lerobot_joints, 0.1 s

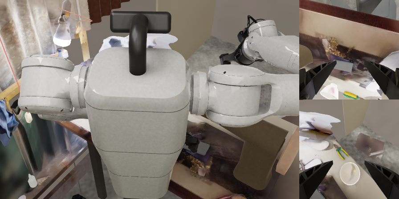R joints -32 -8 17 -111 96 43 -19, 461 -311 220, 55 14 -83, 26 -96 1, 89. L joints 53 -75 4 -109 70 -10 -76, 199 -120 47, 19 -27 -95, 31 93 -20, 90. Camera -574 -55 1093, 69 4 -72, 6 -100 0
{"right_j1.pos": -32.1, "right_j2.pos": -8.0, "right_j3.pos": 17.2, "right_j4.pos": -111.0, "right_j5.pos": 95.5, "right_j6.pos": 42.8, "right_j7.pos": -19.4, "right_grip.pos": 99, "left_j1.pos": 53.1, "left_j2.pos": -75.1, "left_j3.pos": 3.6, "left_j4.pos": -108.9, "left_j5.pos": 69.6, "left_j6.pos": -10.2, "left_j7.pos": -76.4, "left_grip.pos": 100}

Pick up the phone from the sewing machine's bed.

{"right_j1.pos": -32.1, "right_j2.pos": -8.0, "right_j3.pos": 17.2, "right_j4.pos": -111.0, "right_j5.pos": 95.5, "right_j6.pos": 42.8, "right_j7.pos": -19.4, "right_grip.pos": 99, "left_j1.pos": 44.3, "left_j2.pos": -86.4, "left_j3.pos": 14.6, "left_j4.pos": -101.0, "left_j5.pos": 67.7, "left_j6.pos": -3.4, "left_j7.pos": -76.8, "left_grip.pos": 100}
